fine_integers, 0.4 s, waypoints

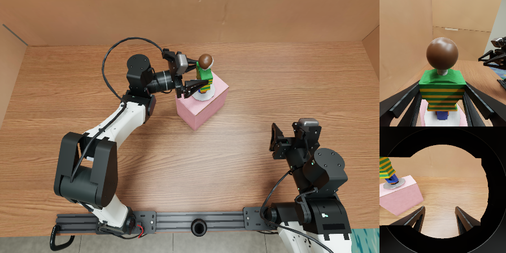R 254 -247 223, 94 1 -34, 1 -100 -1, 60. L 418 -14 260, 21 -98 0, -98 -21 1, 65. Camera 55 32 784, 35 -1 -94, -3 -100 0
25424,-24747,22252,-25614,-46,-18015,6025,41833,-1360,25957,13675,-10987,13579,6498

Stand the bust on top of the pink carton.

25433,-24727,22229,-25613,-56,-18000,6020,41427,-1332,25410,13627,-10933,13607,5486
